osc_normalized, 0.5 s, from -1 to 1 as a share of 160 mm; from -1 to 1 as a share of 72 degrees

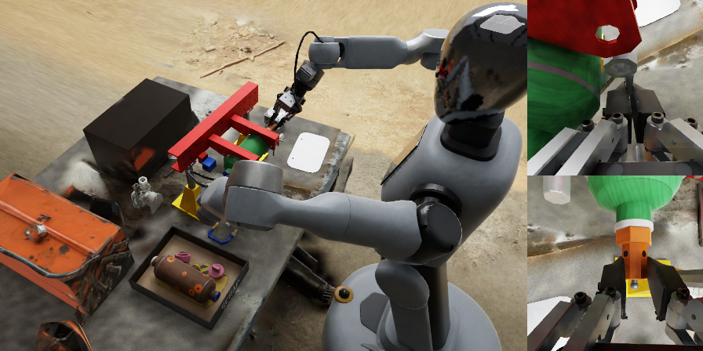R 540 -174 205, 33 48 -81, 94 -7 33, 20. L 506 26 161, 14 -80 -59, -94 7 -32, 5. Camera 40 778 1189, 32 -58 -75, -87 -49 1

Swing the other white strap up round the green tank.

[-0.001, 0.000, 0.000, 0.000, 0.000, 0.000, 1.00, -0.087, 0.010, 0.160, 0.012, 0.208, 0.001, 1.00]
